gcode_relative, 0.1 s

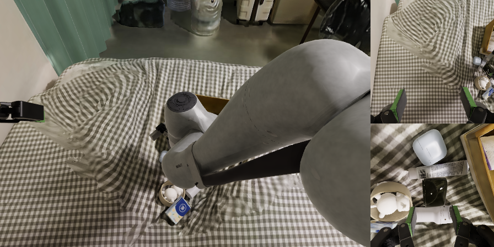R 394 -15 56, -2 -4 -100, 74 -67 1, 61. L 351 324 426, 50 0 -87, 1 -100 0, 88. Camera 53 3 834, 55 -2 -83, -4 -100 0

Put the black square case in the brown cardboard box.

T1 G91 G1 X-0.5 Y-0.4 Z-6.4 A0.0 B0.0 C0.0 S60.1
